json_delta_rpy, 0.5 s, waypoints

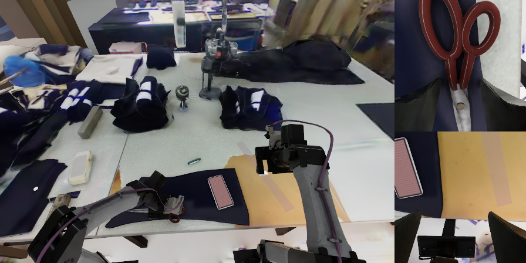R 271 -352 258, 50 0 -87, -1 -100 0, 86. L 215 107 31, -9 -40 -91, -97 22 -1, 50. Camera -48 -41 853, 68 -5 -73, -8 -100 -1

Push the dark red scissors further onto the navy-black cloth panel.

{"right": {"position": {"x": 0.2, "y": -0.2, "z": 0.0}, "grip": 1.00}, "left": {"position": {"x": 2.4, "y": 1.6, "z": 0.1}, "rotation": {"roll": 0.4, "pitch": -0.3, "yaw": 0.6}}}
